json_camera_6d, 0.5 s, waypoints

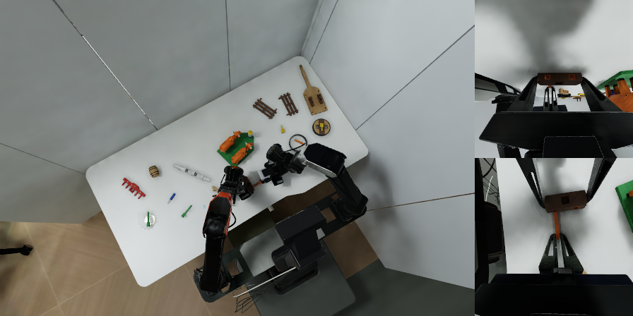R 115 101 1458, -57 46 68, -42 -87 24, 6. L 46 119 1457, 44 -6 90, -50 -85 19, 75. Camera 1462, 0 -22 -98
{"right": {"position": [0.115, 0.101, 1.458], "rotation": [-0.707, 0.151, -0.691, -0.424, -0.873, 0.242], "gripper": 0.006}, "left": {"position": [0.046, 0.119, 1.457], "rotation": [-0.747, 0.531, 0.400, -0.500, -0.845, 0.189], "gripper": 0.075}}

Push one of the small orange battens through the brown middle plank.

{"right": {"position": [0.111, 0.103, 1.457], "rotation": [-0.706, 0.149, -0.692, -0.425, -0.871, 0.246], "gripper": 0.000}, "left": {"position": [0.046, 0.119, 1.457], "rotation": [-0.747, 0.536, 0.394, -0.504, -0.842, 0.192], "gripper": 0.034}}
